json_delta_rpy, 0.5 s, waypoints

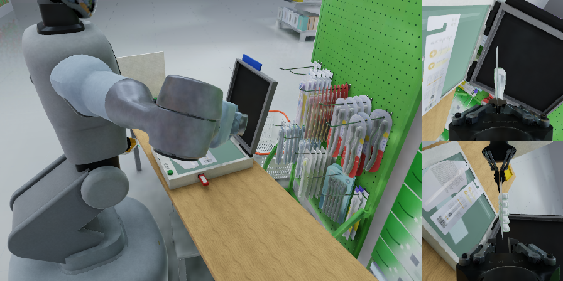R 426 -71 684, 40 75 -52, 43 34 83, 21. L 410 101 624, 81 -56 -18, 43 34 84, 2. Camera -36 -909 1229, 38 75 -54, 89 -45 0

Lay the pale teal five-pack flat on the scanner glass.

{"right": {"position": {"x": 8.9, "y": 17.6, "z": -11.3}, "rotation": {"roll": -0.1, "pitch": 0.0, "yaw": -0.3}, "grip": 0.00}, "left": {"position": {"x": 0.0, "y": 0.1, "z": -0.1}, "grip": 0.00}}
